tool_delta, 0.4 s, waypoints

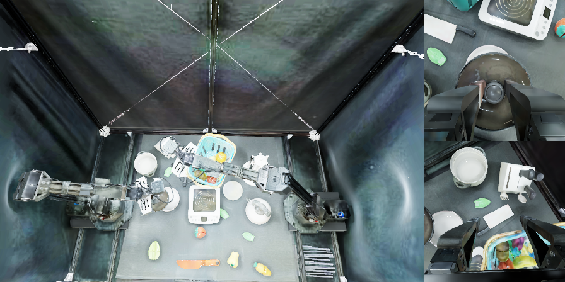R -132 1065 411, -46 81 37, 53 -10 85, 65. L -219 1107 242, 45 89 13, 30 -1 -95, 24. Camera 1255, 2 90 43, 100 -2 0

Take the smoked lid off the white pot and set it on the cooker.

R500500500 L507644541475502545490
